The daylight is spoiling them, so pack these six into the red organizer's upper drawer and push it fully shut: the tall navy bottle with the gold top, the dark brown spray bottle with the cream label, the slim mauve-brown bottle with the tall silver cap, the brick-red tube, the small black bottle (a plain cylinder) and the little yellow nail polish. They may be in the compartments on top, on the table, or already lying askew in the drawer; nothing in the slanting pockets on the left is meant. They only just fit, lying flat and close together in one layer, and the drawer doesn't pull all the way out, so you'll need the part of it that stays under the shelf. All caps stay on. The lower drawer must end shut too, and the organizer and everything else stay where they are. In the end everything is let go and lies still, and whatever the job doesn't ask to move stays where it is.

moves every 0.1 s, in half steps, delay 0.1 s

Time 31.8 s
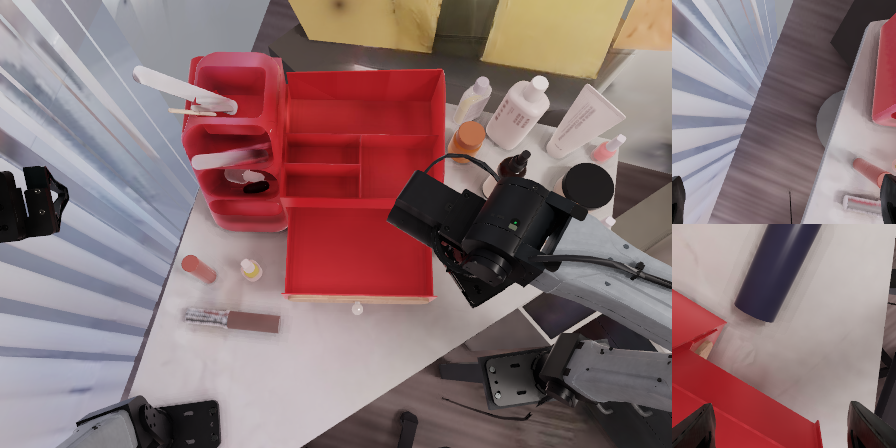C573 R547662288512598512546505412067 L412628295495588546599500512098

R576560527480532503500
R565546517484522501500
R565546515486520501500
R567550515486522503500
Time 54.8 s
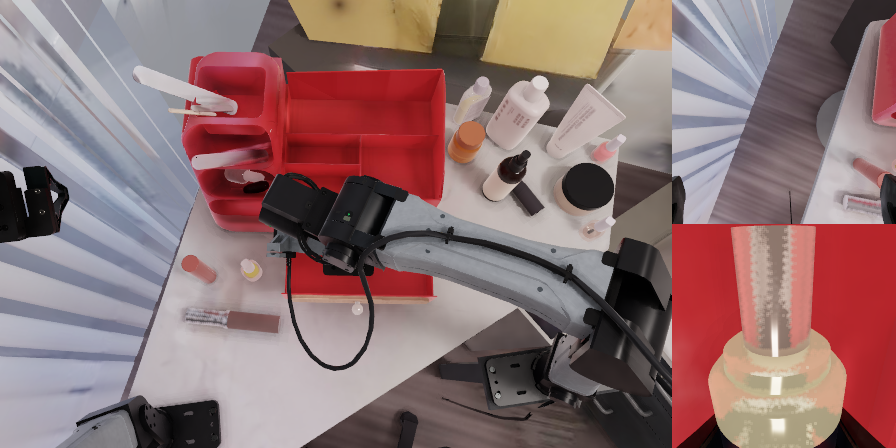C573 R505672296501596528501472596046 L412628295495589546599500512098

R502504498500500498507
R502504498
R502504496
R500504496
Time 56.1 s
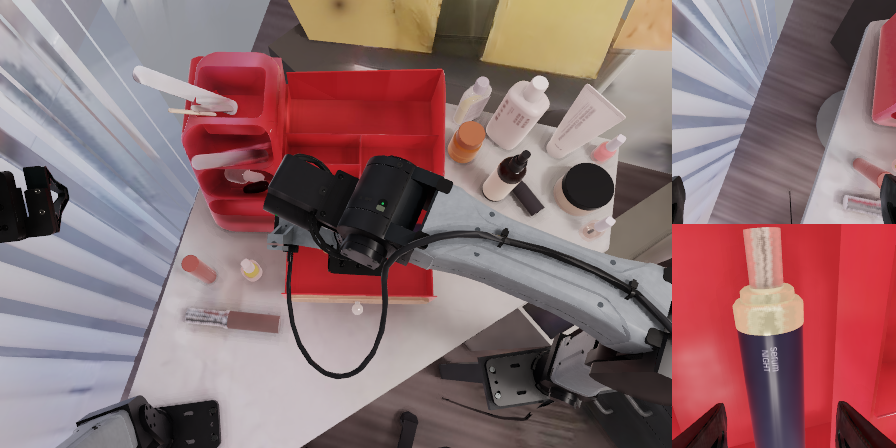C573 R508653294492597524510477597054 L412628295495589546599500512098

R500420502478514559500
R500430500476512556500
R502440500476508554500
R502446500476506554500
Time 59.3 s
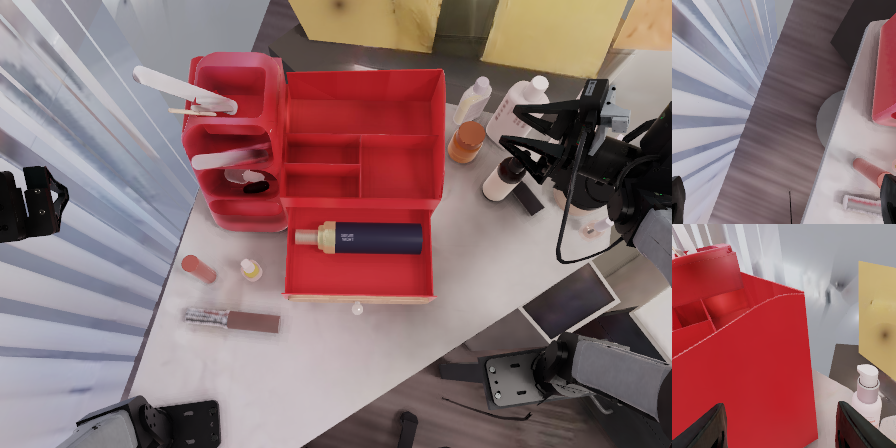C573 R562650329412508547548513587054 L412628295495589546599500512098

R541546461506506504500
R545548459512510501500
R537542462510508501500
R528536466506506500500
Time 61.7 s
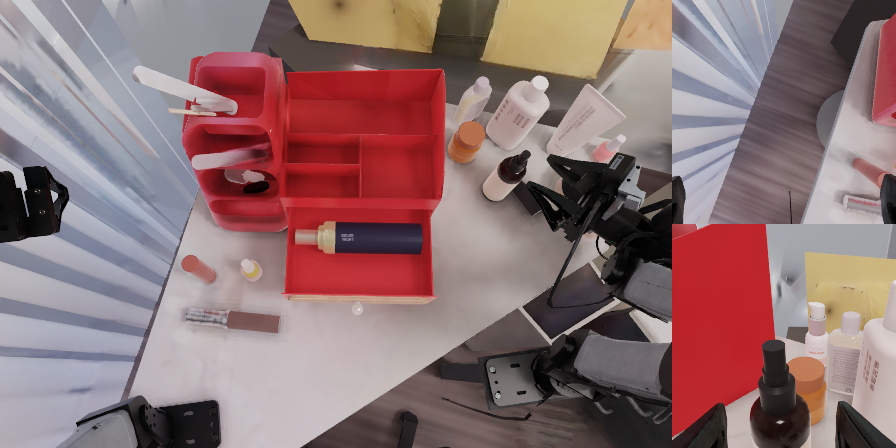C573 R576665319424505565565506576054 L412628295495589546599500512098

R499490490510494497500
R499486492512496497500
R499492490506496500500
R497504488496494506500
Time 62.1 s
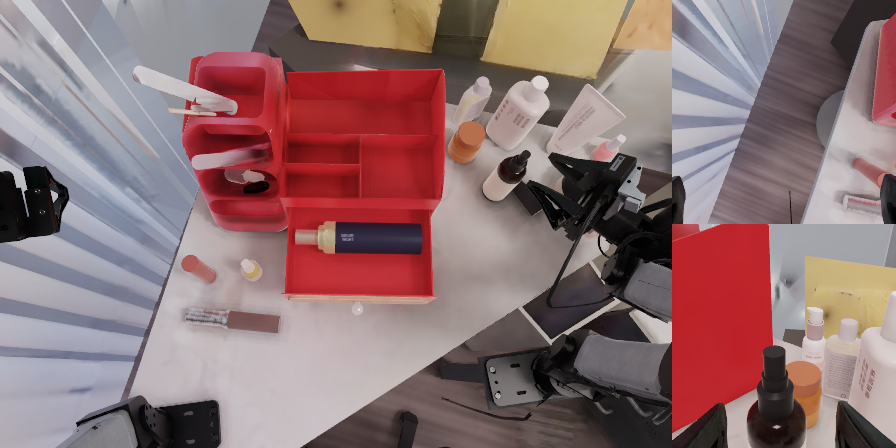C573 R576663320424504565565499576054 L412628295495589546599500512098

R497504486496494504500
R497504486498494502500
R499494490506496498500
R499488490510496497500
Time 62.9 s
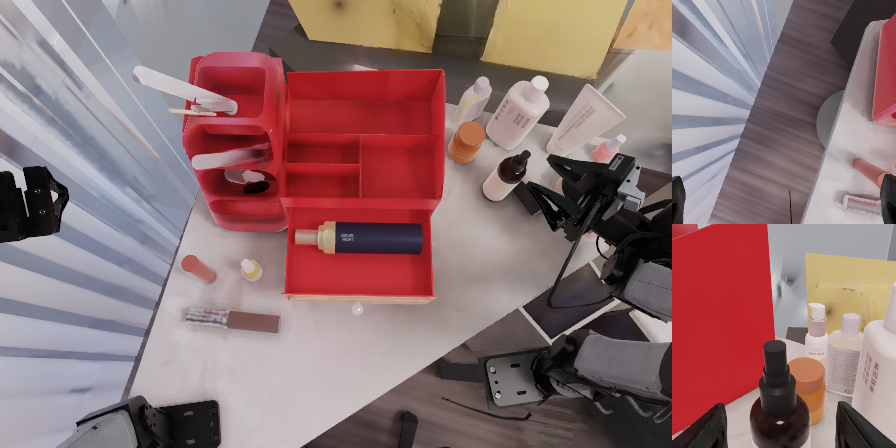C573 R576665319424505565565502576054 L412628295495589546599500512098

R497496488
R497496488
R497496488
R486502501
R477508510
R475518518496496504500
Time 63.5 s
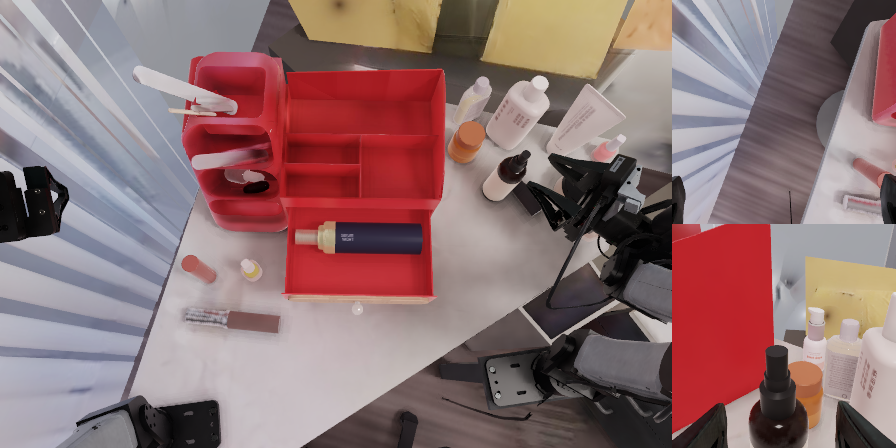C573 R575663320423503564564496577054 L412628295495589546599500512098

R483520515489500507500
R487514515492502505500
R485508515494502504500
R483508515494502504500
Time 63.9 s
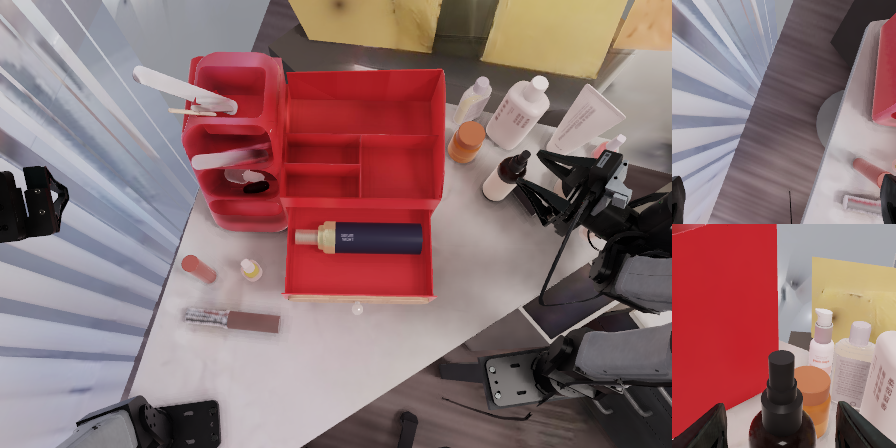C573 R572665322422503563563500578054 L412628295495589546599500512098

R485506515
R487508517
R489508517
R491506515
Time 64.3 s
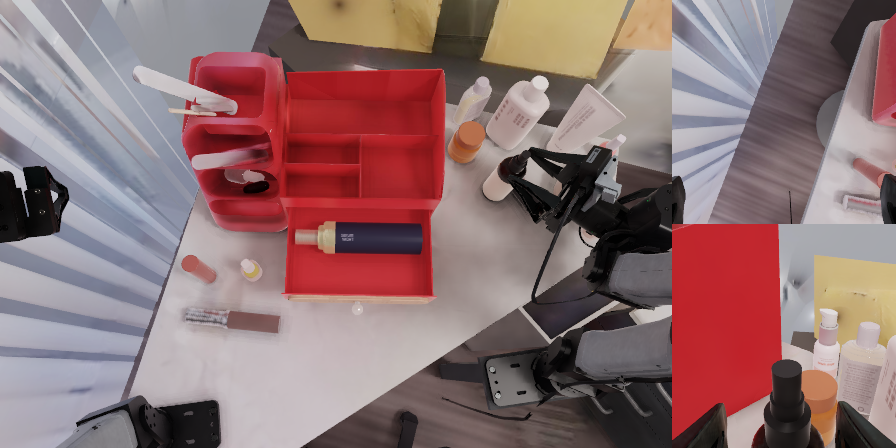C573 R569666323422504563563501578054 L412628295495589546599500512098

R495502514
R497500512
R499500510
R499500508
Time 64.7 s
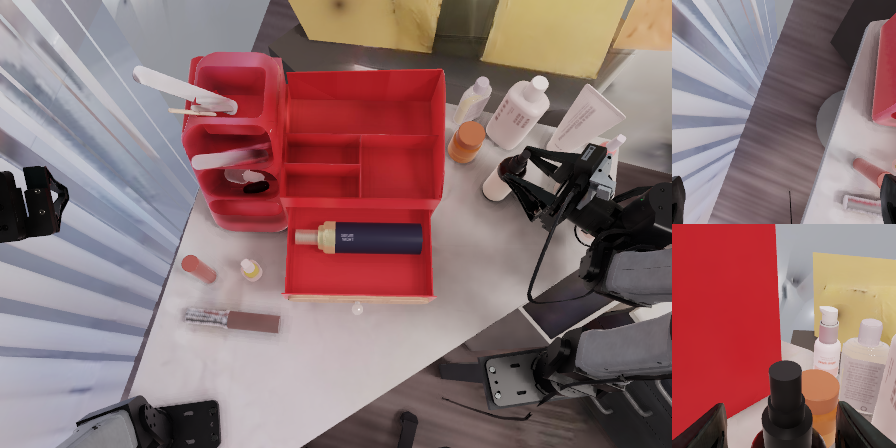C573 R569667324423504563563502577054 L412628295495589546599500512098

R499500508
R499498508
R499500508
R497498508
R499498508
R499498508
R500498506
R500498506
R500498506
R500498506
R499498508
R500498506
R500498506
R500498506
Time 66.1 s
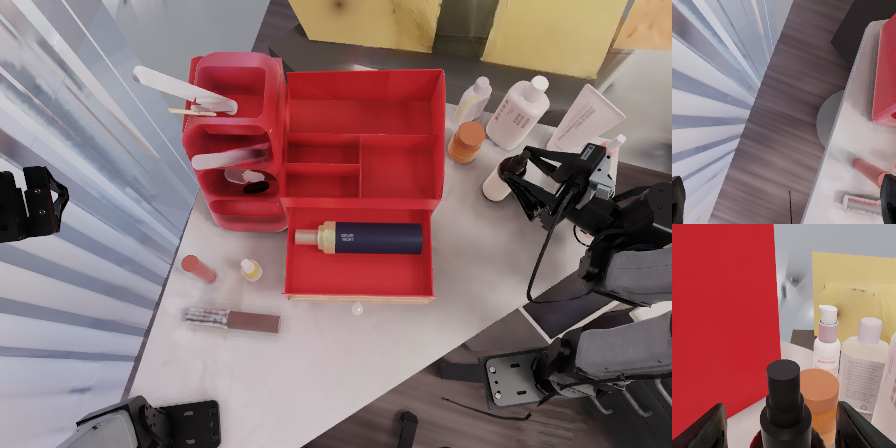C573 R569667324423504563564503577054 L412628295495589546599500512098

R500498506
R500498506
R500498506
R500498506
R500498506
R500496506
R500496506
R500498504
R500498504
R502498504502500500460
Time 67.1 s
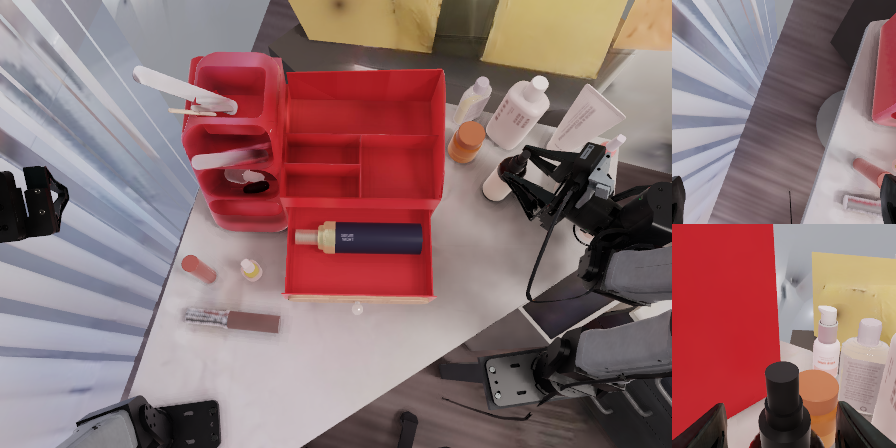C573 R569667324423504563564502577054 L412628295495589546599500512098

R502498504500500500460
R500500504500500500467
R500500502500500500478
R500500502500500500478
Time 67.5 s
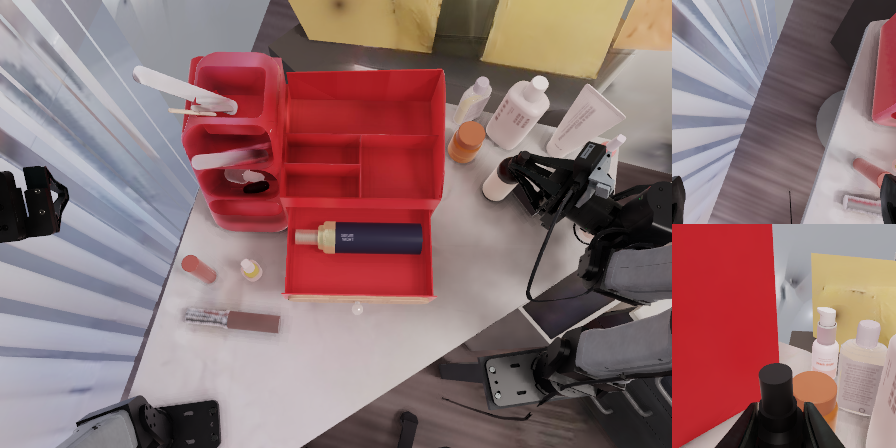C573 R569667325423504564564502577022 L412628295495589546599500512098

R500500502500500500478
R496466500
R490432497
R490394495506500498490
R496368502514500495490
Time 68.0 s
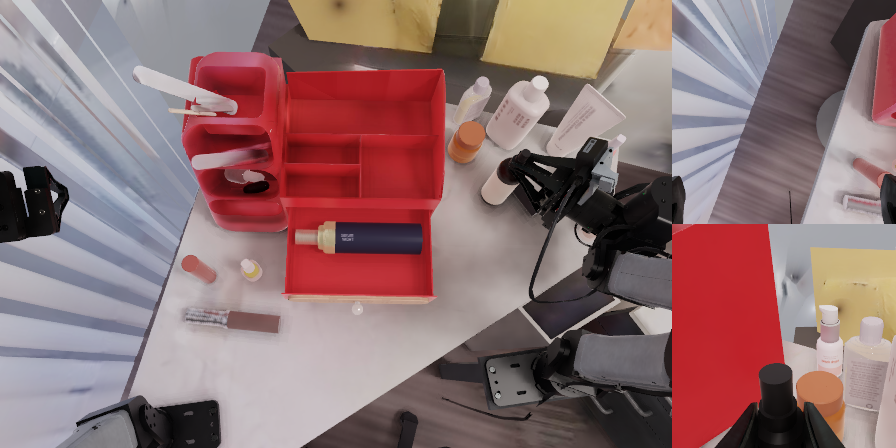C573 R568661324423506563564508577022 L412628295495589546599500512098

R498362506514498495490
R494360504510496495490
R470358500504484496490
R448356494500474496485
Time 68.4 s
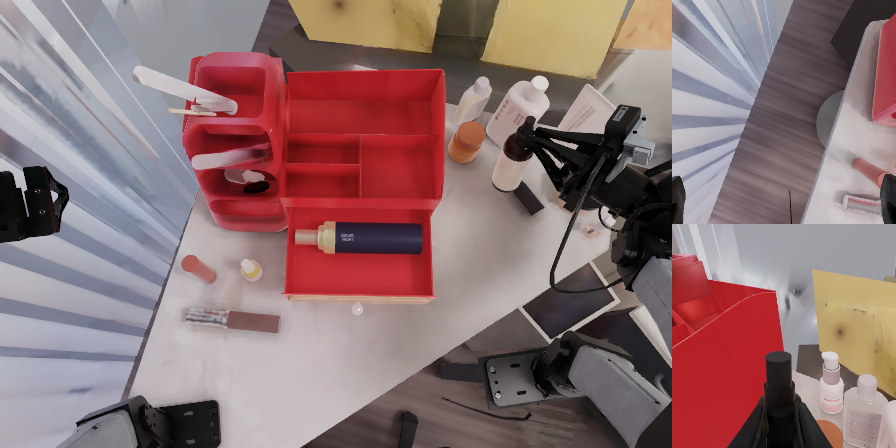C573 R566641325422508562562512577000 L412628295495589546599500512098

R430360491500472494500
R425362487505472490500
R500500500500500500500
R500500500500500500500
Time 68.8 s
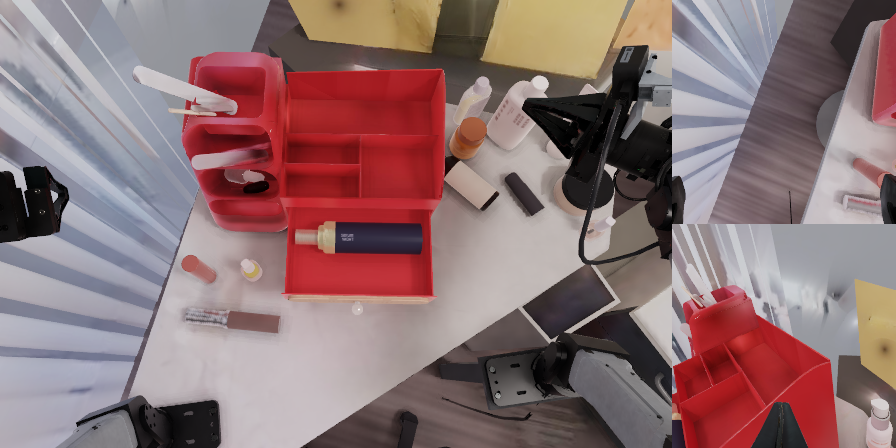C573 R556621324414510550551510585000 L412628295495589546599500512098

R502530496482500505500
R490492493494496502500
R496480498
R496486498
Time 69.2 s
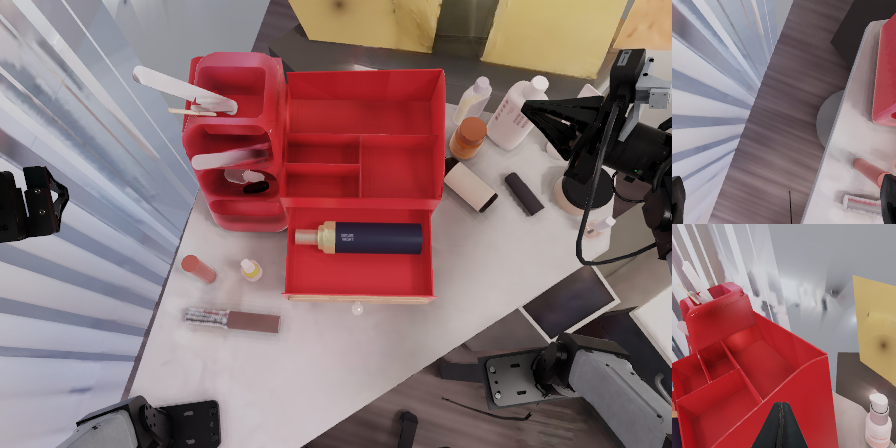C573 R557627324415513551552519583000 L412628295495589546599500512098

R496486498
R494514494493502487514
R491542489484508475508
R495560492489508459523
R500566500497508450517
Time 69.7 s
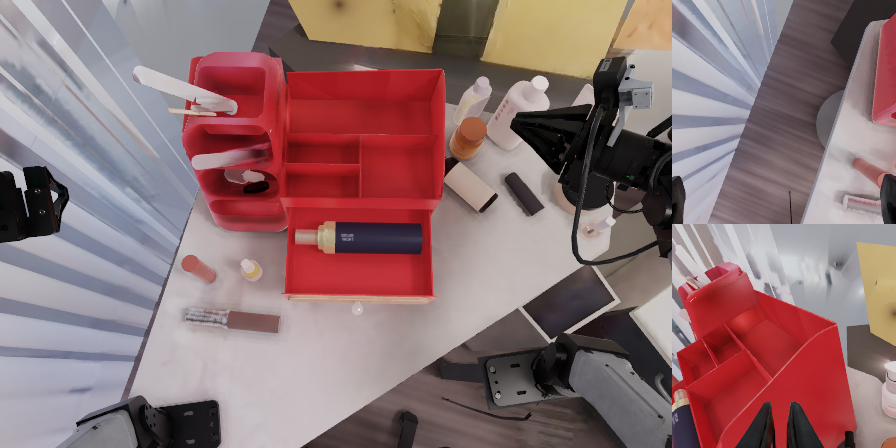C573 R555635321417527548555531578016 L412628295495589546599500512098

R507570509502506446530
R511578515498506446520
R513554515501504458509
R515554515499504460517
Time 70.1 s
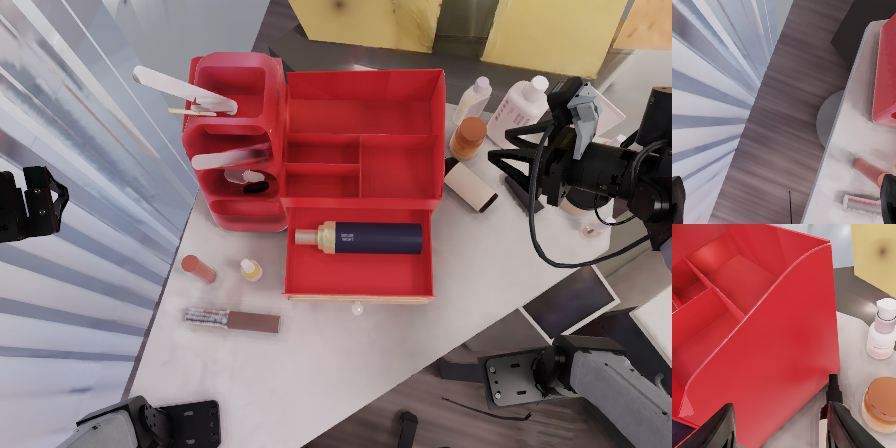C573 R555648321427550547563521575045 L412628295495589546599500512098

R513560515495502460517
R509552513494502468508
R513558513492502463500
R513566511491502461500
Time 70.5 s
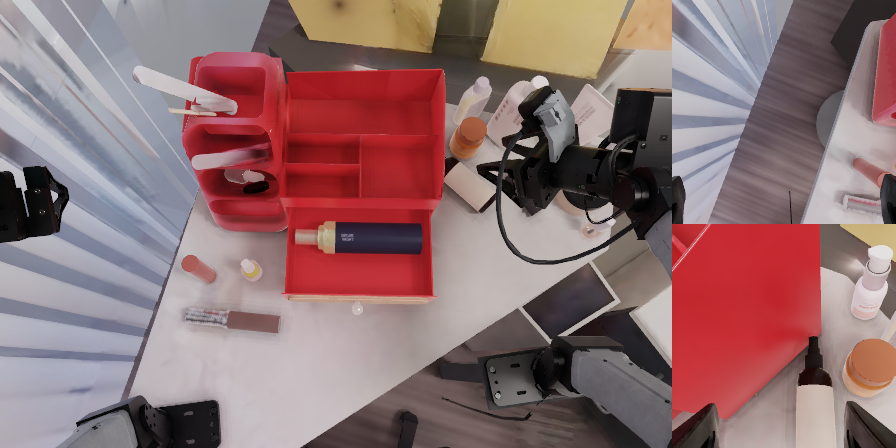C573 R556658322438565545567514573062 L412628295495589546599500512098

R511556509490502467500
R514556507490502467500
R512554505490502467500
R510556505490502469500
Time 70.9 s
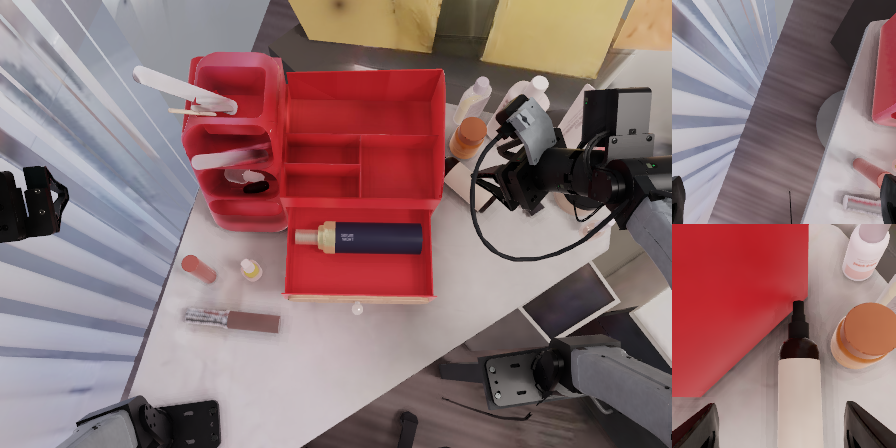C573 R557668323451578539569508571062 L412628295495589546599500512098

R512538503494502478500
R512532503493502479500
R508530501495500482500
R504530498493500483500
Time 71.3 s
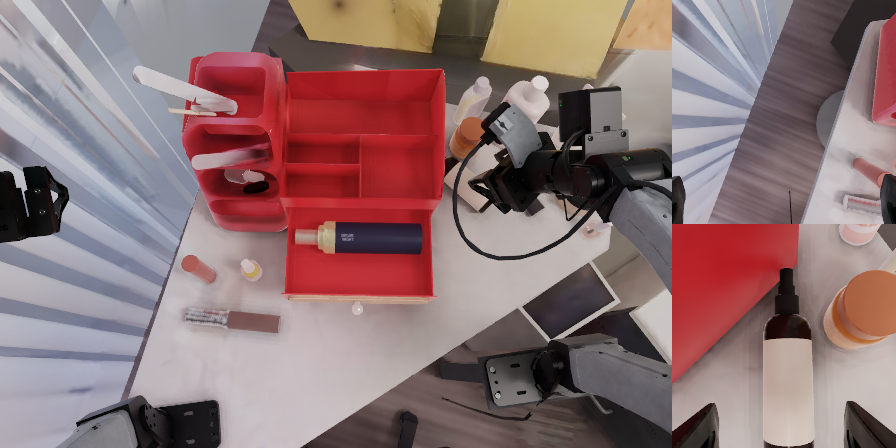C573 R558675323460585536571503571062 L412628295495589546599500512098

R504524498495500486500
R504522498495500488500
R504520498495500490500
R502520498495502490500
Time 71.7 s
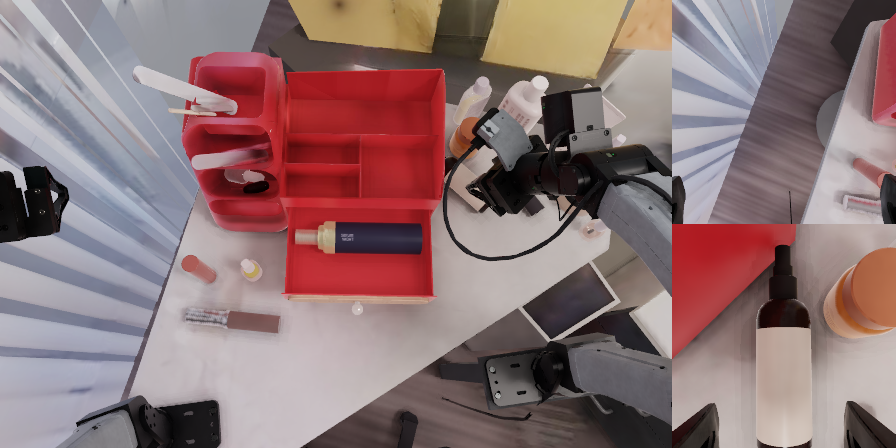C573 R559678323466588534571500571062 L412628295495589546599500512098

R502520498495502492500
R500514500496502494500
R502510500
R500504500
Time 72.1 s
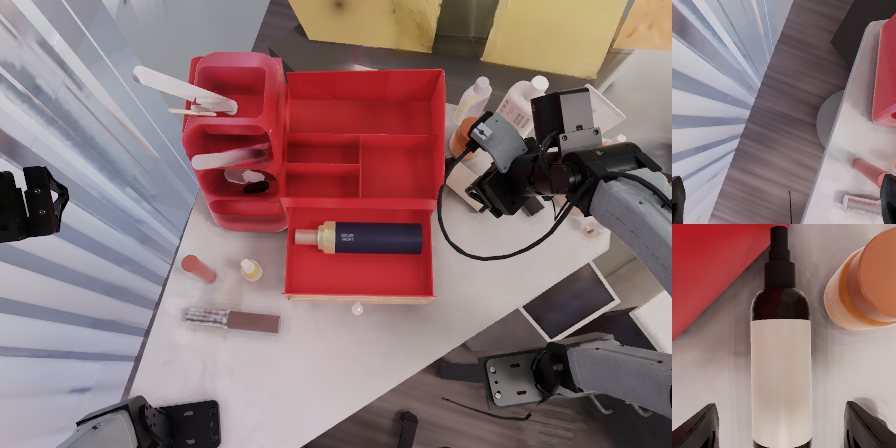C573 R559681323470590532571498570062 L412628295495589546599500512098

hold
hold
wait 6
R494516506
R489530511500498500500
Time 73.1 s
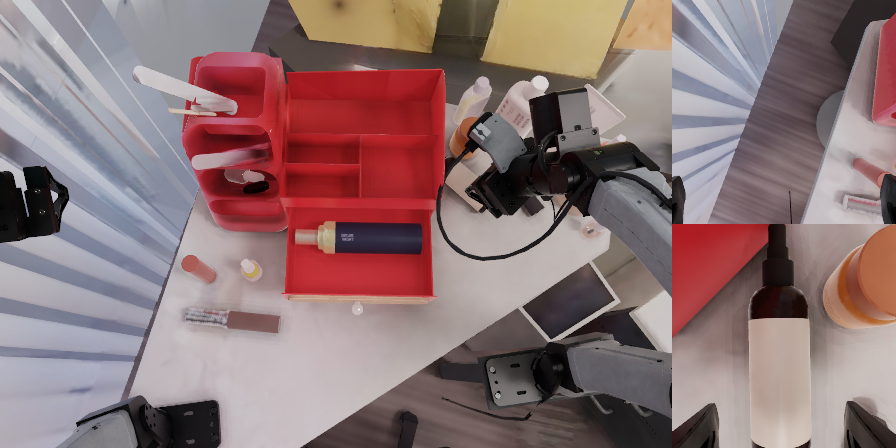C573 R559681324471590533571498570062 L412628295495589546599500512098

R489542507
R494544500494498500500
R496540496494500498500
R498528494
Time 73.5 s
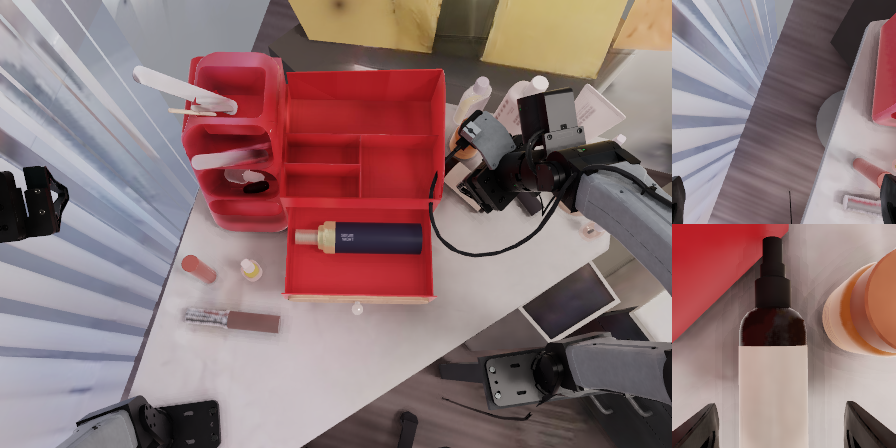C573 R557686327470589533570497571062 L412628295495589546599500512098

R499524492
R500524494
R500526496
R500528494
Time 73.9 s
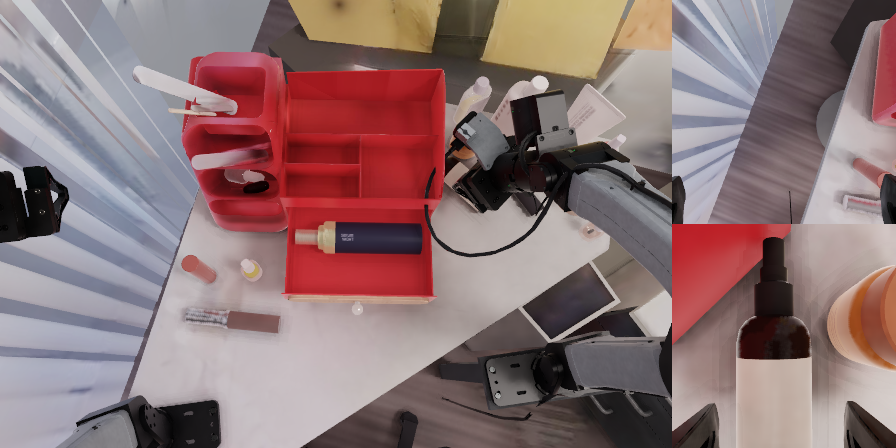C573 R555689327470589533570497571062 L412628295495589546599500512098

R500528494
R503524492
R505518490
R505514490
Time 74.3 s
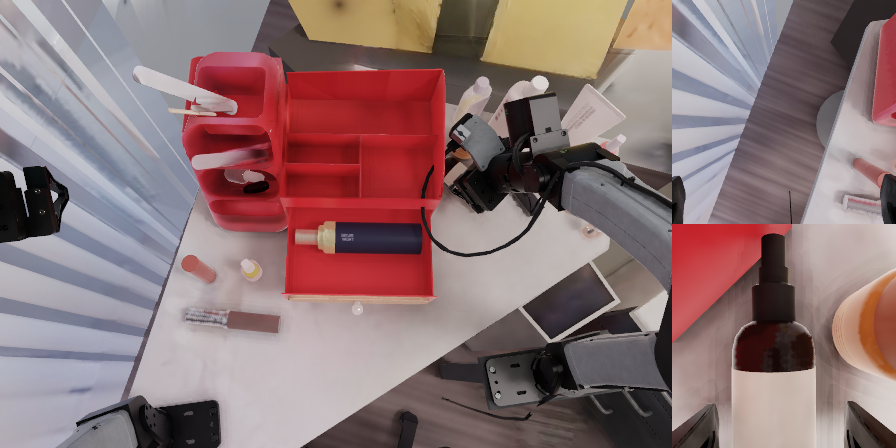C573 R555691328470590533570498571062 L412628295495589546599500512098

R505512490
R505512490
R505512490
R505510490
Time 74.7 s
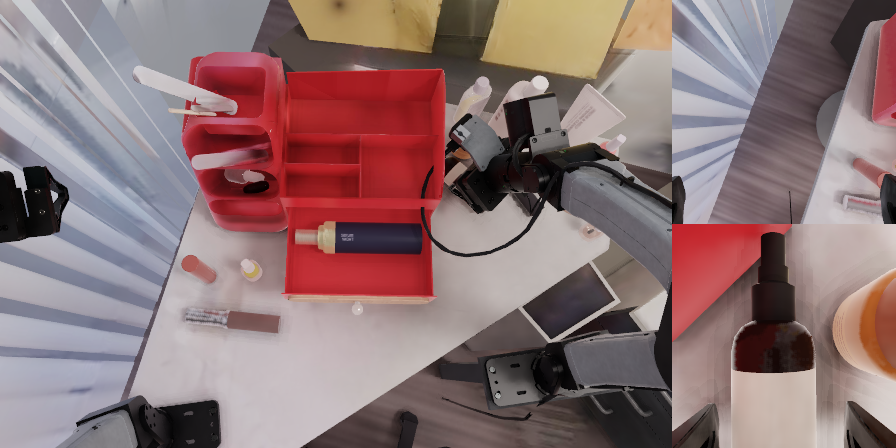C573 R555691328470590533570498571062 L412628295495589546599500512098

R505508492
R505508492
R503508492
R505506492
R502506494
R502506494
R502506494
R504506494
R504506494
R502504496
R502504496
R502504496
R502504496
R502504496
R502504496
R502502496
hold
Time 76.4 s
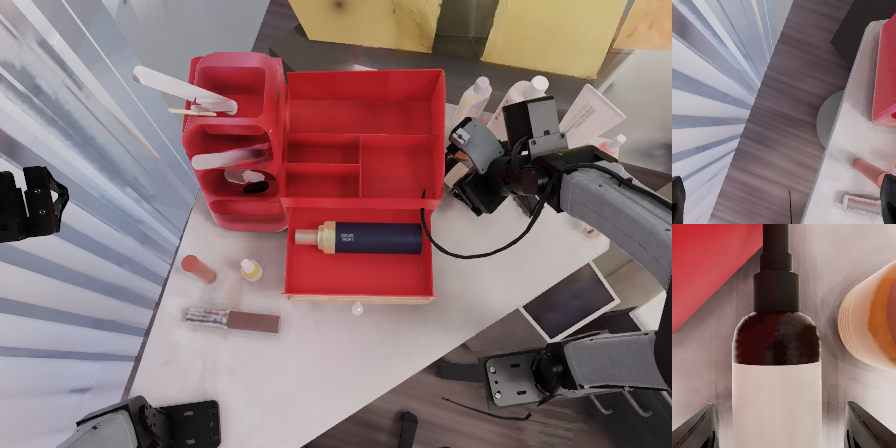C573 R555692327471590532571498571062 L412628295495589546599500512098

hold
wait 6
R500500500500500500460
R500500500500500500460
R500500500500500500460
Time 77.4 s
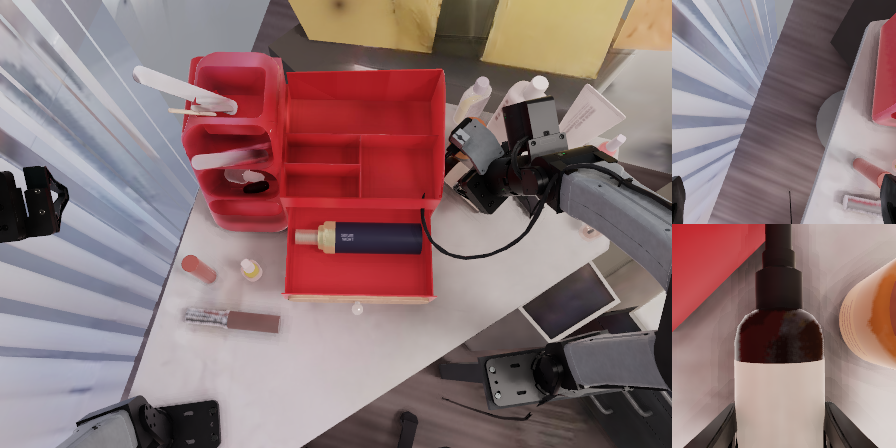C573 R555692327471590532571498571041 L412628295495589546599500512098

R500500500500500500460
R500500500500500500460
R500500500500500500460
R506466500
R510432501
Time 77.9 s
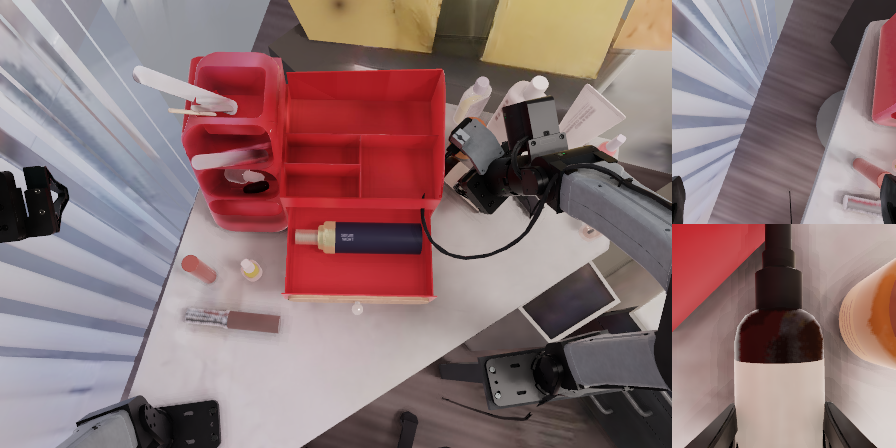C573 R556692326471591531571499571041 L412628295495589546599500512098

R505392508
R498360530516498505490
R495338542523500510490
R498336536521500511490
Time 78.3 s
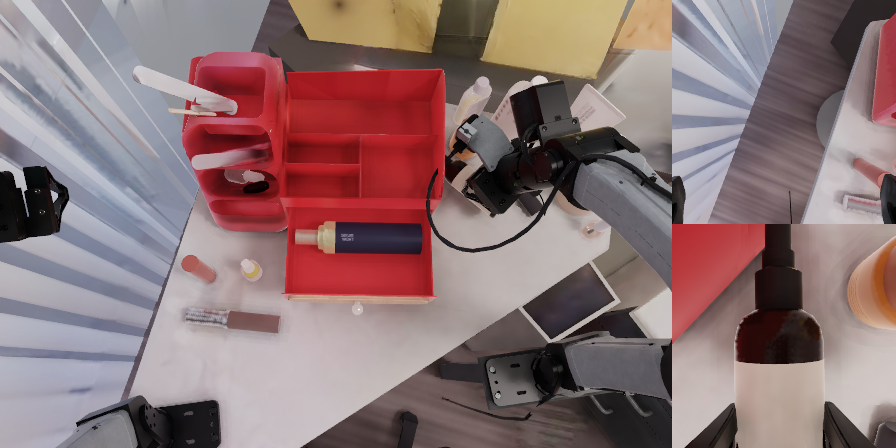C573 R557679323473593524571502571041 L412628295495589546599500512098

R504342530520506525490
R508346529521512540490
R505340514525512550490
R494330500524506556490
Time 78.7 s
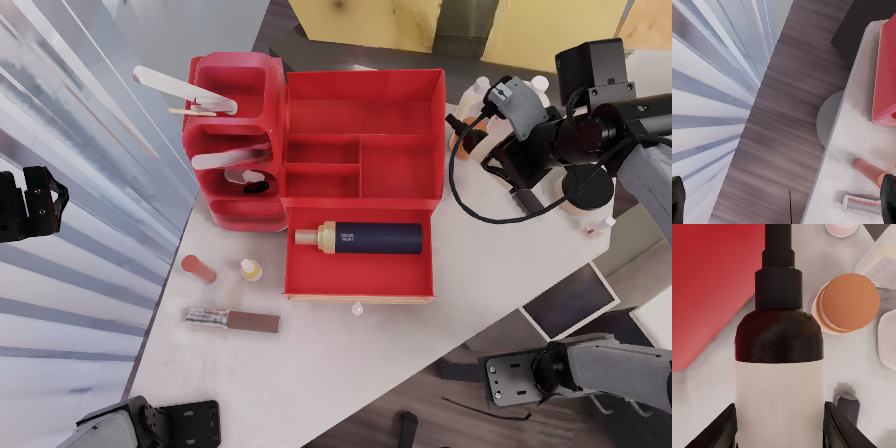C573 R560660325464588531575508565041 L412628295495589546599500512098

R470328472524494556490
R449332454526482552490
R432368441523470540490
R426400441522464528490
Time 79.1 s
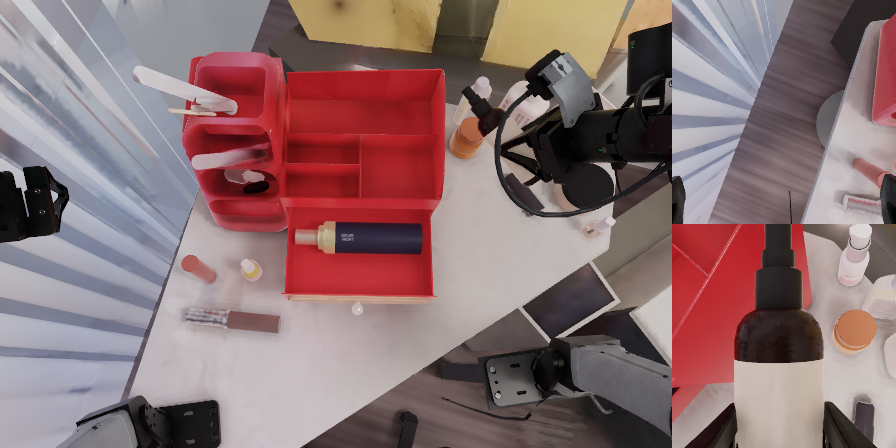C573 R557640319445576535571519568041 L412628295495589546599500512098

R428428441519462517490
R426450441515458511490
R428462439514458505490
R437468450514462503490
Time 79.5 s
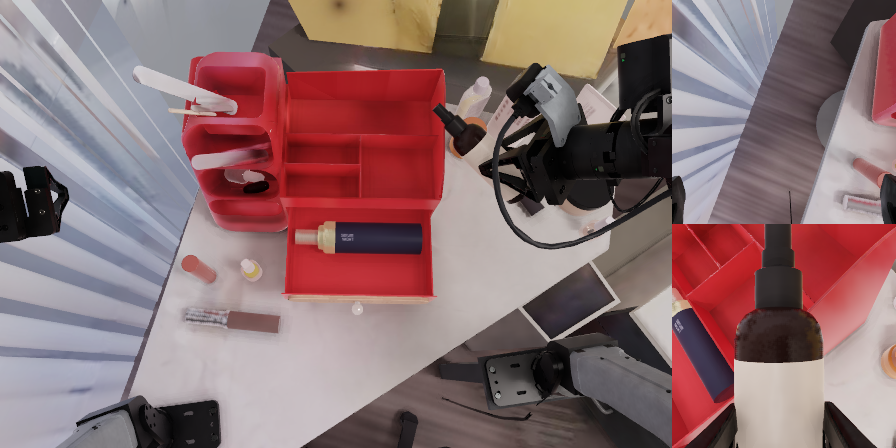C573 R545637309437574524555521581041 L412628295495589546599500512098

R441482450514464501490
R443494450512462497490
R453498455510466497490
R455514457507468492490
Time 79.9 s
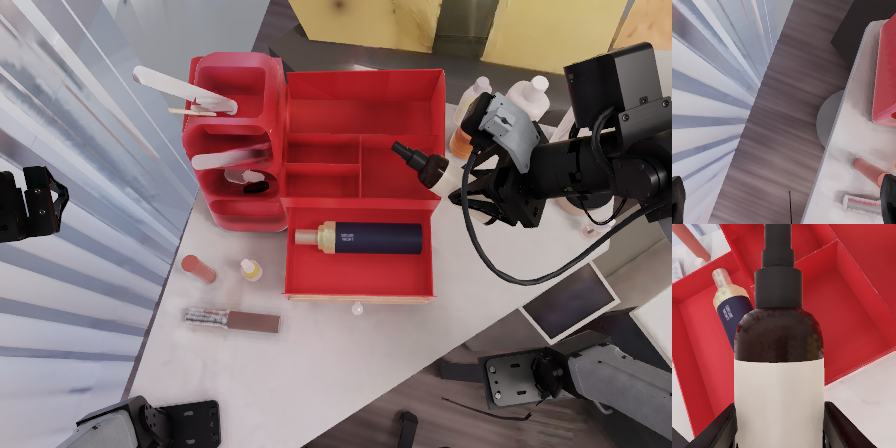C573 R536637301435575513539518591041 L412628295495589546599500512098

R455528455505466490490
R457530457503468490490
R457538461501470488490
R454540463501470488490
